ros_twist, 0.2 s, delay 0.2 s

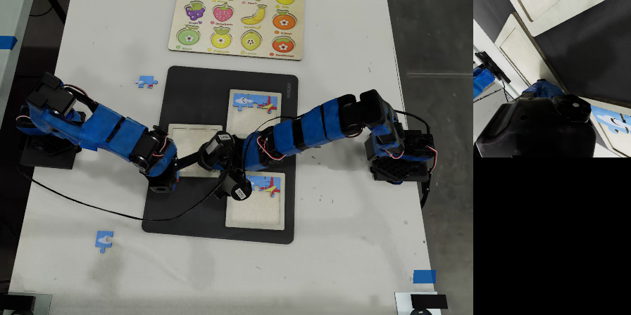R -49 27 9, -10 77 -63, -50 -59 -64, 0. L -90 93 46, -1 -5 -100, -100 -6 2, 36. Camera -266 -31 681, 33 1 -94, 7 -100 2

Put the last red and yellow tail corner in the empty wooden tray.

right_twist: {linear: {x: 0.003, y: 0.000, z: -0.003}, angular: {x: 0.00, y: 0.00, z: 0.00}}
right_gripper: {position: 0.000}
left_twist: {linear: {x: 0.114, y: -0.083, z: -0.007}, angular: {x: -0.06, y: -0.01, z: -0.06}}
left_gripper: {position: 0.030}
